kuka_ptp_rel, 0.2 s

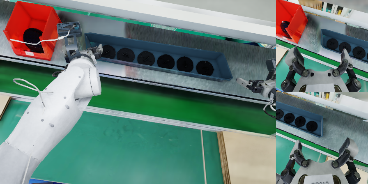R joints 53 -41 -21 -48 17 -21 64, 584 -447 547, 89 22 -40, 29 -95 10, 126. L joints 109 81 -115 -76 -83 37 -18, 617 208 544, 91 23 -35, 29 -95 11, 125. Camera 148 24 1016, 54 -6 -84, 7 -99 11

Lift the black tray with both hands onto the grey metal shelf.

R: PTP_REL {A1 0.03, A2 0.05, A3 0.00, A4 -0.24, A5 -0.03, A6 0.17, A7 -0.02}
R: GRIP(126.2)
L: PTP_REL {A1 0.03, A2 0.03, A3 0.06, A4 0.03, A5 -0.10, A6 -0.06, A7 0.02}
L: GRIP(126.1)
